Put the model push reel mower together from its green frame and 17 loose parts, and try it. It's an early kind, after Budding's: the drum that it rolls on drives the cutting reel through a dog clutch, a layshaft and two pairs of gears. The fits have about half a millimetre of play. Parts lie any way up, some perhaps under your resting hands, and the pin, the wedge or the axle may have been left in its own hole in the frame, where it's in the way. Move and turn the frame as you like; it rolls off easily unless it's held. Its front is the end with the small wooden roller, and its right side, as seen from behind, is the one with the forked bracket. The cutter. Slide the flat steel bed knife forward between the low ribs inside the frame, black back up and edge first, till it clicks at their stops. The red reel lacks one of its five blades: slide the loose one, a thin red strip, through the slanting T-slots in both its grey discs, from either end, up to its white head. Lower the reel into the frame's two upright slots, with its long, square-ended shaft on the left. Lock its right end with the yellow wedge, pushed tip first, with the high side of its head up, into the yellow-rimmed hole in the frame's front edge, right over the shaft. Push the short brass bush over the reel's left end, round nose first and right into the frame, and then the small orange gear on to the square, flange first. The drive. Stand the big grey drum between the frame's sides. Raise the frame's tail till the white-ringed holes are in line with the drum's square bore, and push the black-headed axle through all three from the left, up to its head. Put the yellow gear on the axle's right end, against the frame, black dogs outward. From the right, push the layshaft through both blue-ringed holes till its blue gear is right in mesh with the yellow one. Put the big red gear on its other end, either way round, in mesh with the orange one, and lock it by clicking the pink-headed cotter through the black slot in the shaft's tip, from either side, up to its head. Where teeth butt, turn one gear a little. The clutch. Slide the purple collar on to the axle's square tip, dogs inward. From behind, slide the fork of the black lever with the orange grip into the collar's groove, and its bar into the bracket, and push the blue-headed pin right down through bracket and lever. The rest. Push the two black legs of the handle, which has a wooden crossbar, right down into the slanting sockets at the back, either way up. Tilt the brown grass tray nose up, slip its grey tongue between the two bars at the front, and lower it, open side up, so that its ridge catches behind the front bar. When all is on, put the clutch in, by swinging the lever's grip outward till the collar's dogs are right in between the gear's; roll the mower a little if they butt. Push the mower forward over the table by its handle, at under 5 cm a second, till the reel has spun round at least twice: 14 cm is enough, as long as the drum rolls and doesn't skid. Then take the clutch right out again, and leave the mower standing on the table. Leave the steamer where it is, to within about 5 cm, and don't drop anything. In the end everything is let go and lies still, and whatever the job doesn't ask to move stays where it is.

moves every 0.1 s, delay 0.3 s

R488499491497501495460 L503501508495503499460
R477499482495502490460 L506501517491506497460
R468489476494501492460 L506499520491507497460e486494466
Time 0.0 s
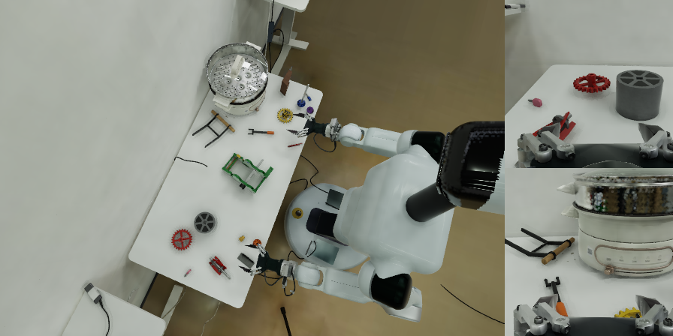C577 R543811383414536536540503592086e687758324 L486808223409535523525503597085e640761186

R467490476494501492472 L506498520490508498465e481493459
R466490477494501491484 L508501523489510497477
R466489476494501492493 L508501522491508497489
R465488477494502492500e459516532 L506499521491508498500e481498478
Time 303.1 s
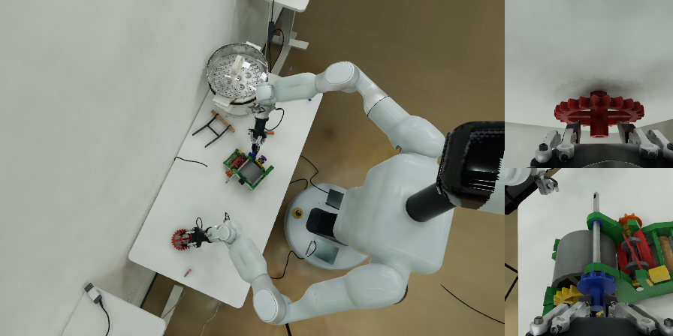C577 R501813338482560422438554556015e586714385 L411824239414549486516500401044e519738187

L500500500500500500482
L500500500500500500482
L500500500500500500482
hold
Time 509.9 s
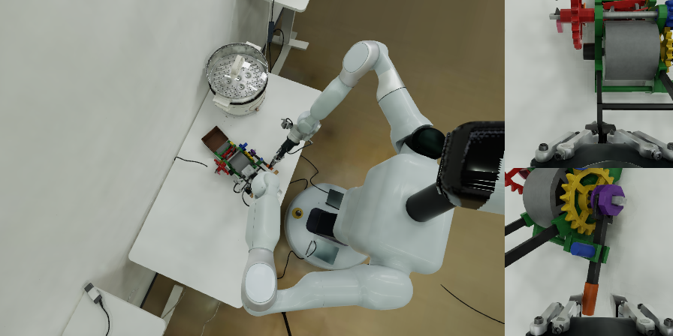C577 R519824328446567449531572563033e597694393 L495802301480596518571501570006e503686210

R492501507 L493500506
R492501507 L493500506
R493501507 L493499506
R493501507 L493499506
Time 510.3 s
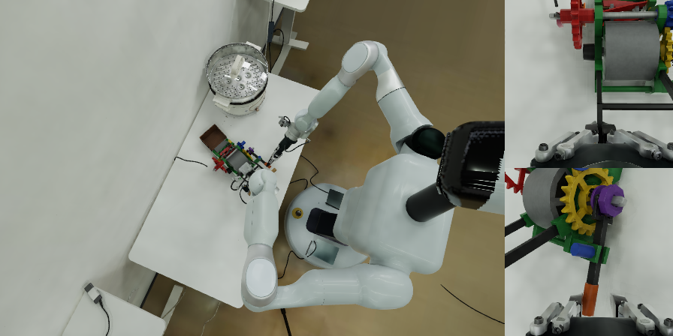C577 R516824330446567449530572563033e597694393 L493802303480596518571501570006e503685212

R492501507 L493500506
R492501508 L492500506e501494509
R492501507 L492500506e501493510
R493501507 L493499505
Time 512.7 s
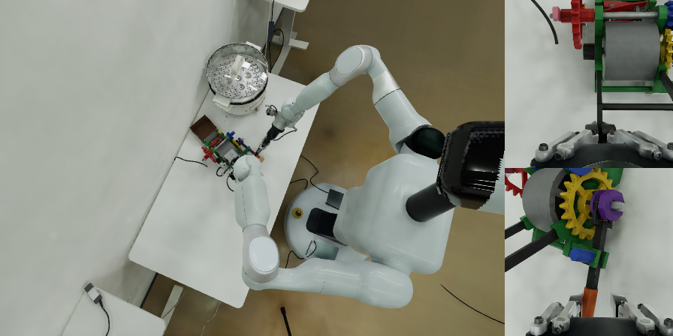C577 R502824343446567449530571563033e592697391 L480802316481596518571501570006e504684225

hold
hold
hold
hold
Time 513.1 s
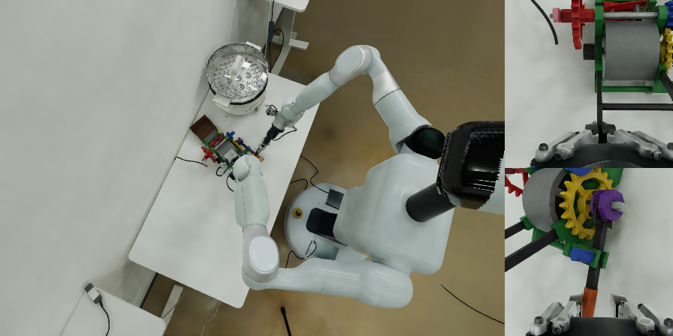C577 R502824343446567449530571563033e592697391 L480802316481596518571501570006e504684226

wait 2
R499499498501500500467
R498497497501500500467
R499497498501500499478
R499497498500500499485
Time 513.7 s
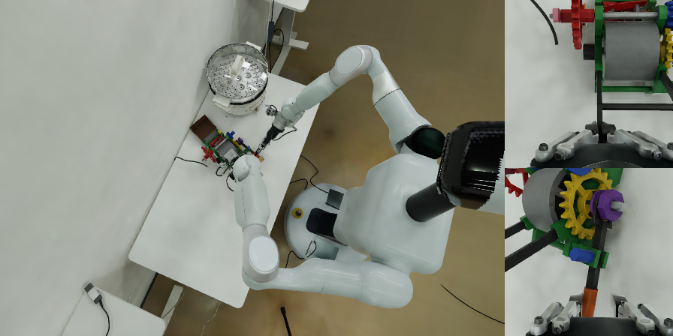C577 R502823342446567449530572563023e592696391 L480802316481596518571501570006e504684226

R499497498500500500485
R500498498500500500485
R500498498
R499498499
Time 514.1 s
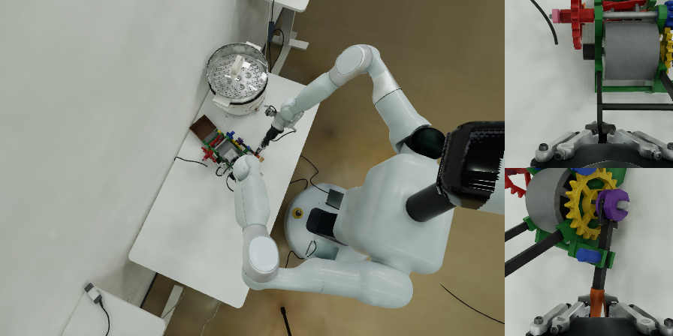C577 R502823342447568450531571563016e592696391 L480802316481596518571501570006e504684226

R500498499
R500498498
R500498499
R500498499
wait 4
R499500499500503501490
R498500498500506501490
R497500497500508500490
R497500497500508500490
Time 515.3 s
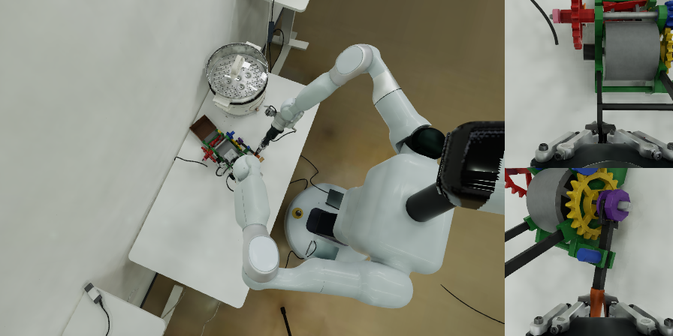C577 R501822342446568451532571563016e592695391 L480802316480596518571501570006e504684226

R496499497500508500490e511508504
R496499497499509500490e512510505
R496499497499509500490
R496500497500508500490
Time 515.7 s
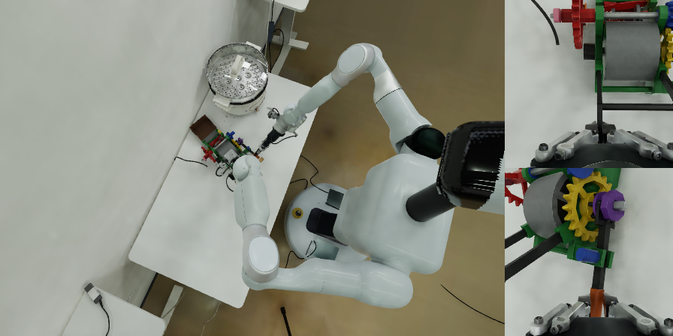C577 R500822341440569459540570559016e595696392 L479802316480596518571501570006e504684225

R495499497500508501490
R496499497499508501490e508510503 L502500501
R496499497499508500490e509512503 L502500501
R495499498500509500490 L502500501
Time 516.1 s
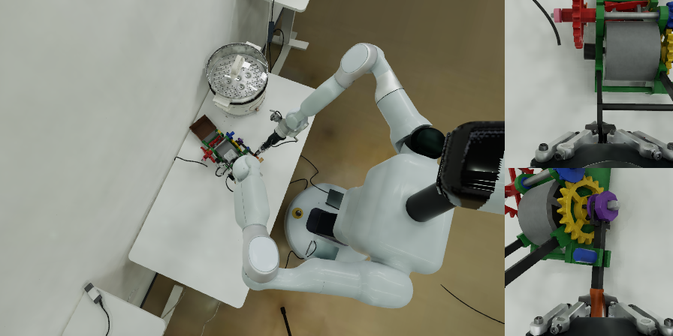C577 R500822340436569465546570555015e597699393 L479802315480596518571502570006e504684225

R496499498500505500490 L502500501
R498499498
R498499499
R498500499
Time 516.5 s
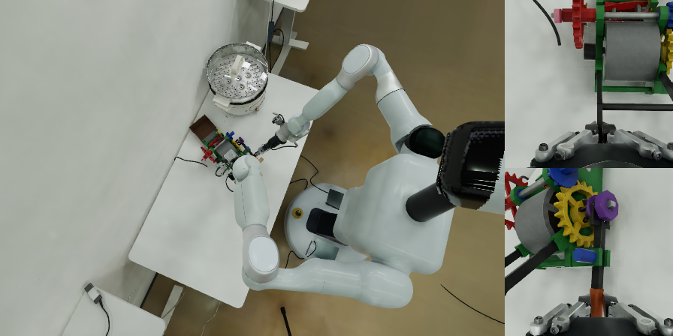C577 R499822340433569472551570550015e599701393 L479802315480596518571502570006e504684225

R498500499
R498500500
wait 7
R498499499500503500490
R497499499500506500490
R496499498500507501490
R496500498500507501490e504511500
R496500497500507500490e505512500
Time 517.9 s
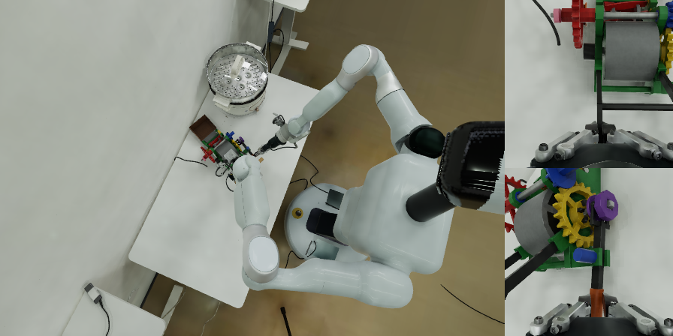C577 R498822340432569475554570547015e599703393 L479802315480596518571502570006e504684225

R497499497500508500490
R498499498499505500490
R499499498
hold
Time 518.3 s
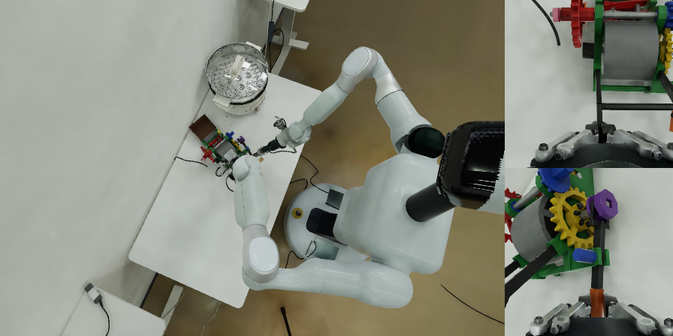C577 R497823339430569482558570542015e600705393 L479802316480596518571502570006e504684225

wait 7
R499499499500499501518 L500500500500500500518
R499499499500499501518 L500500500500500500518
R499500500500500500515 L500500501500500500514
R501501501501500500505
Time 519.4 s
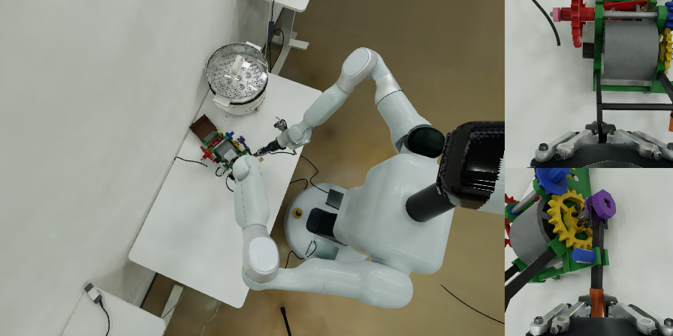C577 R497822339429569482558570541017e600706393 L479802315480596518571502570008e504684225

hold
hold
hold
R507497501500500499500 L502492499
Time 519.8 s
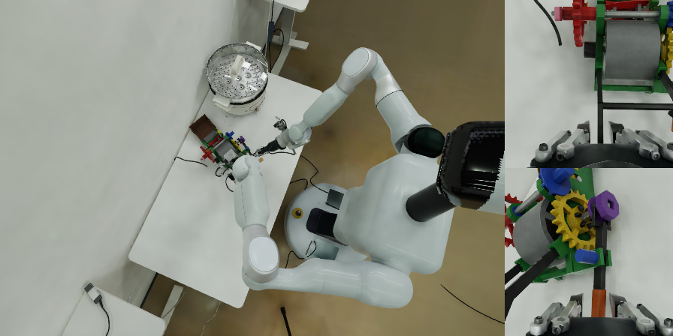C577 R496822339429568483558571541032e601706393 L479802315480596518571502571022e504684225

R512492503 L503485498
R518483508 L504474497
R523478509 L505469495
R524476509 L506466495
R524476509e538488509 L507466494
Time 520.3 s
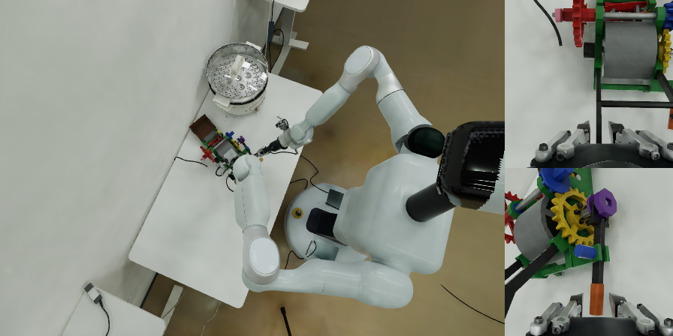C577 R501819339430569482558570541032e605703395 L480797314480596517571502571022e505680224

R514485506e526495505 L504479497
R504493504 L501492499e500500494
R499497501 Le499504496
hold
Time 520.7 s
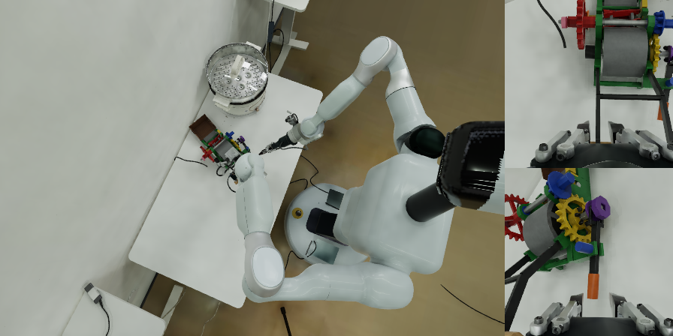C577 R509811342430569483559570541032e614699398 L482784313480596518571502571022e505674220

hold
hold
hold
hold
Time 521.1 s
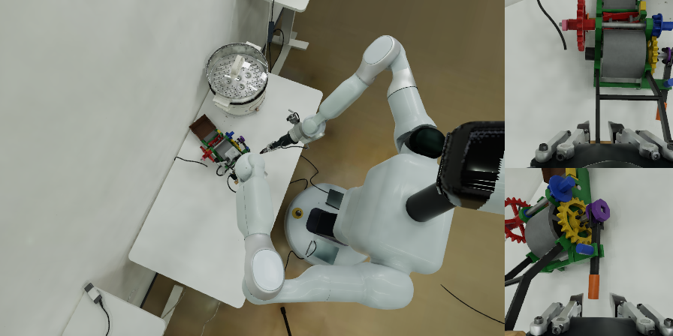C577 R509811342430569483558570541032e616699398 L482784312480596518571502571022e505674219

hold
hold
hold
hold
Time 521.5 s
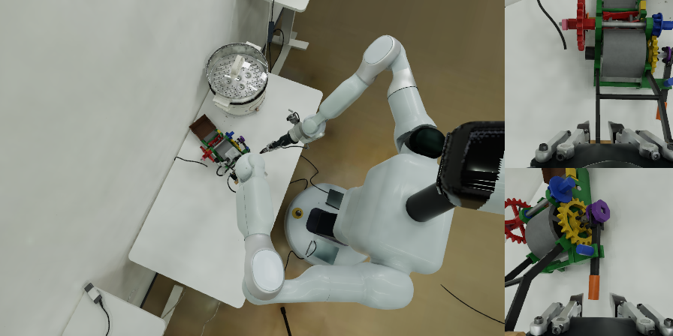C577 R509811342430569483558570541032e616699398 L482784312480596518571502571022e505674218

hold
hold
hold
hold
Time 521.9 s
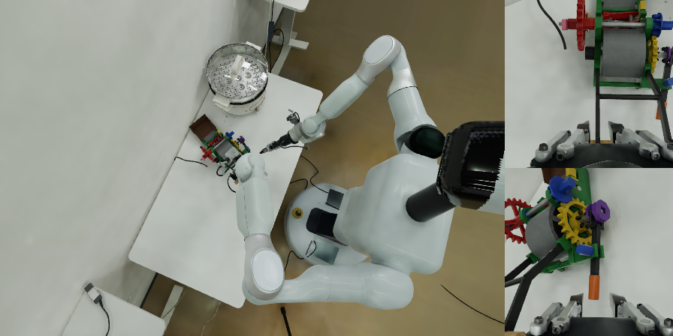C577 R509811342430569483558570541032e616699398 L482784312480596518571502571022e505674218

hold
hold
hold
hold
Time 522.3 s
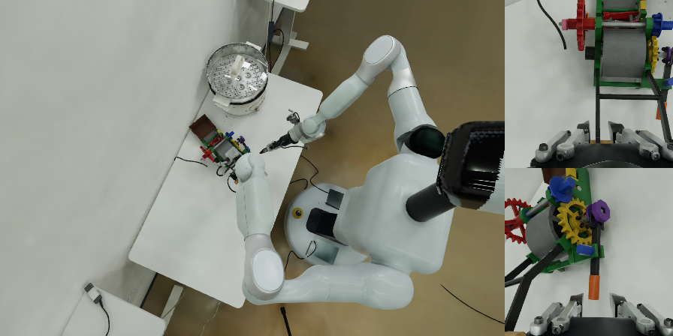C577 R509811342430569483558570541032e616699398 L482784312480596518571502571022e505674218

done
